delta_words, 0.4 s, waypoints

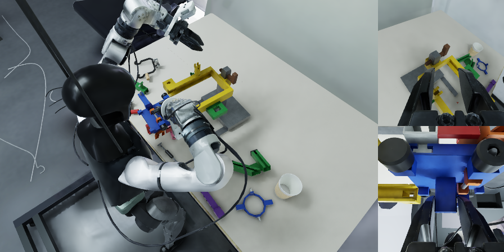R -81 591 434, -38 72 58, -84 0 -55, 26. L 36 479 584, 84 49 -23, -14 -22 -97, 30. Camera 824, 0 85 52, 100 0 0

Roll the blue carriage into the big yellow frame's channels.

R right 3 away 3 tipaway 1 tipright 1 close 26 L right 0 tipaway 0 open 1
